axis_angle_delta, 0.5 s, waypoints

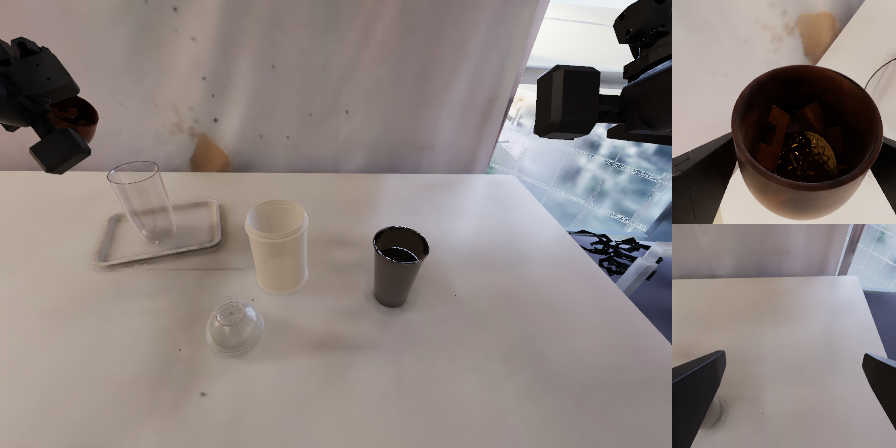R 356 -303 322, 78 1 -62, 0 -100 -3, 86. L 505 415 255, 82 7 -56, -42 -59 -69, 71. Camera -2 -14 461, 78 -2 -63, 0 -100 3

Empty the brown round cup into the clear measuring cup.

left position: 2.1 -0.5 -2.0; rotation: 0.82 0.11 -0.56 14.0; gripper: 6.4
